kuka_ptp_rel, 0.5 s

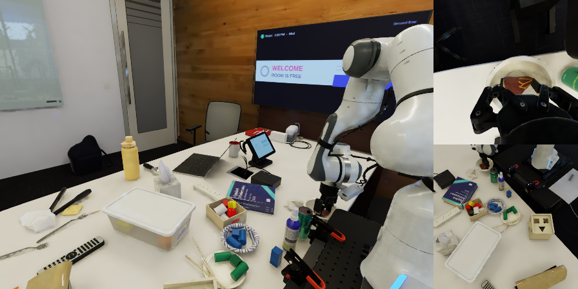R joints -59 46 0 -134 -1 180 -44, 235 -389 31, -1 0 -100, 27 96 0, 77. Camera 92 549 642, 61 -72 -34, -76 -65 3

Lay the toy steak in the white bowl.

PTP_REL {A1 -0.12, A2 -0.09, A3 0.03, A4 -0.07, A5 -0.02, A6 -0.08, A7 -0.06}
GRIP(87.8)
